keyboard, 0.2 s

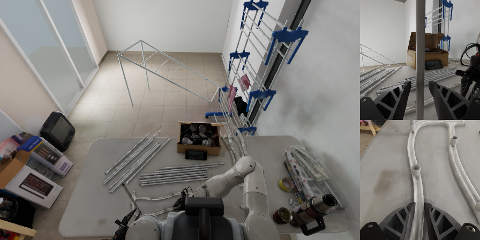R -20 1184 319, -70 71 -9, -13 0 99, 15. L -232 1057 263, 49 0 87, 87 0 -49, 27. Camera 1196, 1 74 68, 100 -1 0

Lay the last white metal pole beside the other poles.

R> x15 L> d3 w4 x1
